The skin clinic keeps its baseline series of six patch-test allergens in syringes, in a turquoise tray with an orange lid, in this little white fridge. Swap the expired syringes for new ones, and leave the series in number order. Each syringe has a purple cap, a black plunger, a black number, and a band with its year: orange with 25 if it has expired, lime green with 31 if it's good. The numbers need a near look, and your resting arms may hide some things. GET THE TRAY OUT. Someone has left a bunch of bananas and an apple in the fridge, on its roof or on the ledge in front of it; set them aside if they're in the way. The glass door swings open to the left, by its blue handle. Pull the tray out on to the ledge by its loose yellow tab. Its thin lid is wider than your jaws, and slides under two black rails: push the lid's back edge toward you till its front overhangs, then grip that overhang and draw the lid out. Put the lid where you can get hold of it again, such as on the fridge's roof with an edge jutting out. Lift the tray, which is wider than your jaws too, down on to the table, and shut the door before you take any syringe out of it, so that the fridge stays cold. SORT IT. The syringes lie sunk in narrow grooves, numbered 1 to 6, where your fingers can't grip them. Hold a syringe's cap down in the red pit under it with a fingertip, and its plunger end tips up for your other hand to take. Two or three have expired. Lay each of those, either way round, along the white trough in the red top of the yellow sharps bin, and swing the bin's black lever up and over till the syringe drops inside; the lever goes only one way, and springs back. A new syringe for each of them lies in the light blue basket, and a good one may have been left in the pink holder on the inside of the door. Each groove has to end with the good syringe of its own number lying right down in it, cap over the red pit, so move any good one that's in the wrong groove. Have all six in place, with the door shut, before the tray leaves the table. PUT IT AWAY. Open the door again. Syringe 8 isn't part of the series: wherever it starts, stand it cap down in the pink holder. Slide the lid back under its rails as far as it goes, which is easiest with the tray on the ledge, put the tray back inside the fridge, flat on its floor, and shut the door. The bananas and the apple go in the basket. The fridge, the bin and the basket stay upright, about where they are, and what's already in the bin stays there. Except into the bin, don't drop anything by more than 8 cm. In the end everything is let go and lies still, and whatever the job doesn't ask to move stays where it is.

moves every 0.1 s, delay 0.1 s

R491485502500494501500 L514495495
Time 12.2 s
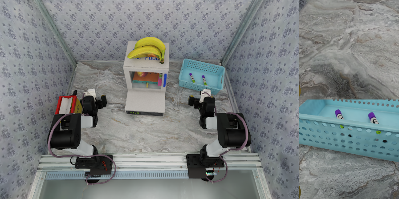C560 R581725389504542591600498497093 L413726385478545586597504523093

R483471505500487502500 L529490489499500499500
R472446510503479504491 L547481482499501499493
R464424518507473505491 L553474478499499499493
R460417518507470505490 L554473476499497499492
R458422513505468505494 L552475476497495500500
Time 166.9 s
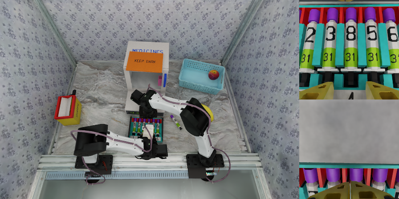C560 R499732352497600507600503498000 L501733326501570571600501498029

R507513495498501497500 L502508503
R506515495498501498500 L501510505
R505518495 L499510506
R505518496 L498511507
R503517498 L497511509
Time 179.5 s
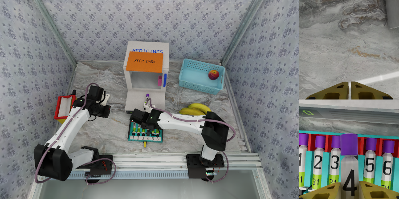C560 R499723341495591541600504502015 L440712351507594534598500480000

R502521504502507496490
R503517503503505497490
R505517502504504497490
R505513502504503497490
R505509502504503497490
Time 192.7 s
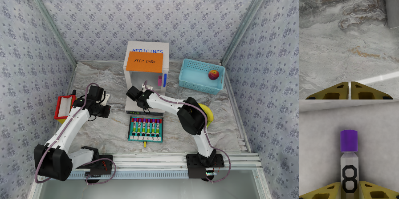C560 R497724378507584553599500487015 L440712351507594534598500480000

R518452486500493500490 L532486516511490497508
R537453474501487500490 L553477526518489496511
R552453465502483500490 L562468535524487496500
R562456464501480501490 L567462542527486495513
R560459472501478503490 L569460544528486494509
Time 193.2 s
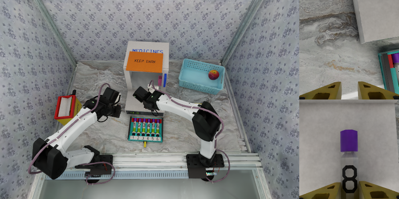C560 R513713367505584554600494500015 L462707355509588547598501479018

R559461481501477504490 L568459544529485493513
R559463483501476503490 L569459542529485493509
R557463483501474503490 L570458541529486493514
R556464482500472503490 L570457540529486493509
R552467486500474503490 L570457539528487492513
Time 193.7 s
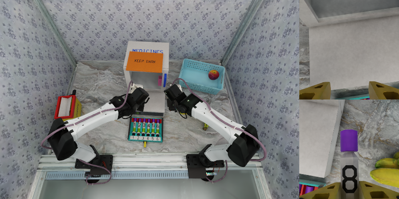C560 R542699363492583556598496519015 L491697367509570571599504484039

R547470489500477503490 L570458536527488492509
R533475498500480503490 L565463534525489492512
R522474506501482504490 L561468531522491492508
R509470512503484505490 L545478534518492494506
R503469515505487506490 L533486538515493496500
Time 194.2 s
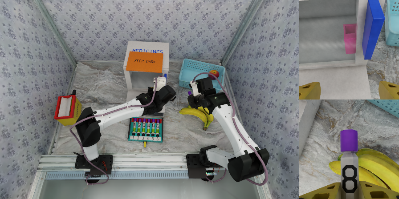C560 R562691367487584553595496530015 L520686380508549587600500490055

R495476509504488506490 L518497540511494498500
R492481502504490506490 L511505541508495499500
R490483499504492505490 L502507539506495499500
R491483499504494505490 L500505535505495499500
R492482500505495505490 L503500523504497498500
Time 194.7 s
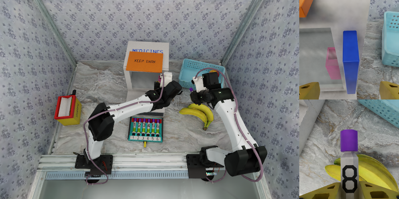C560 R563691368484584551594496535015 L522690390505545589600501494056

R492482500505495506490 L506497515504498498500
R493484501504496505490 L506496510503499498500
R495487500504497504490 L505498509503499498500
R497491499503498503490 L504499509
R499495498 L504500509
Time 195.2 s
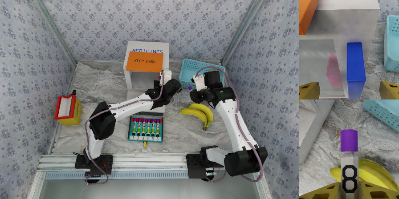C560 R561687368478582553592500539016 L523689392505543590600499494056

R500497499 L503500508
L501500506
L499499503
L499498502
hold
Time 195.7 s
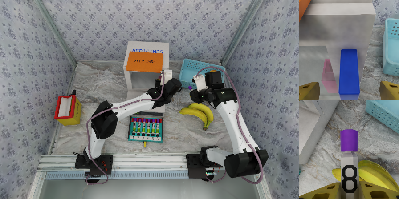C560 R561686368477581554592500539015 L523689394505542591600499495056

hold
hold
L498501500
hold
hold
hold
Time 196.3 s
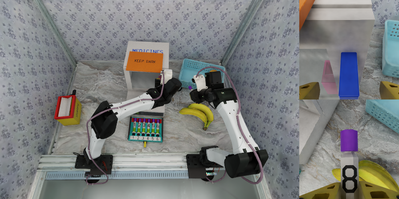C560 R561686368477581554592500539016 L523689394505541591600498495056

hold
L499501499499500501460
L500501499499500501460
L500501499499500501463
L499502499499500501484
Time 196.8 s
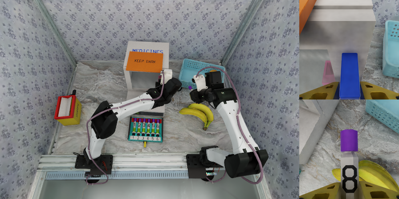C560 R561686368477581554592500539016 L523688394505541591600499495012

L499502499499500500489
L499502499499500500489
L499502499499500500489
L499502499
L499501486500507500490
L498500472500515500490
L495501458500524500490
L493501451500529500490
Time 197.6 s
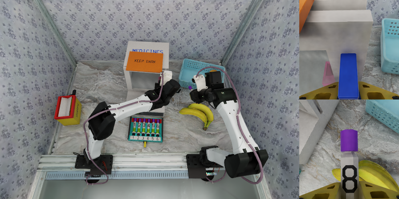C560 R561686368477581554592500539016 L523688388514540590599500485012

L489501449500530501490
L486502450499530501490
L482503451499530502490
L479504451499530502490
L476504452499531502490
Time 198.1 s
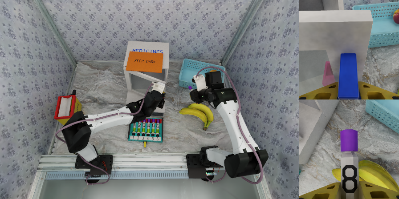C560 R561686368477581554592500539016 L515688368545540579587500450012

L473504453499532502490
L469504455499532502490
L467505456499532502490
L463505460499531502490
L460505463500530502490
